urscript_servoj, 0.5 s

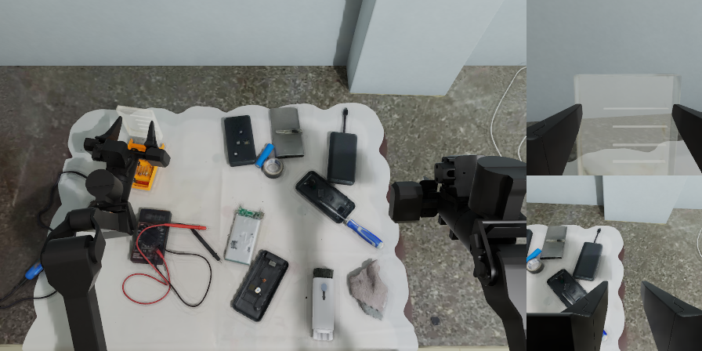R joints 1 69 73 -44 0 -1, 349 -278 296, 77 0 -64, 2 -100 2, 27. L joints 8 143 71 83 17 -4, 594 309 108, 97 -17 18, -17 -98 0, 73. Camera 44 8 924, 45 0 -89, 0 -100 0
servoj([0.0180, 1.1991, 1.2800, -0.7692, 0.0074, -0.0210]) # right
rq_move(175) # right
servoj([0.1364, 2.5015, 1.2431, 1.4530, 0.3036, -0.0626]) # left
rq_move(37) # left

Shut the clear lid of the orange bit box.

servoj([0.1365, 2.5099, 1.2443, 1.4542, 0.3039, -0.0613]) # left
rq_move(80) # left
